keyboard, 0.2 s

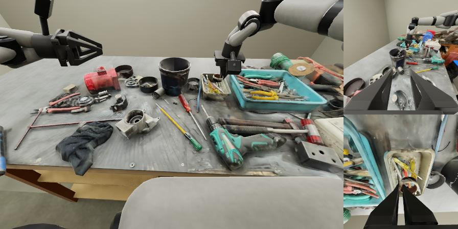R 213 280 498, 1 100 7, -99 0 13, 7. L -217 140 406, 91 17 37, 38 0 -93, 39. Base. Camera 365, 0 71 70, 100 0 0

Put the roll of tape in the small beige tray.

R> f4 w11 x7
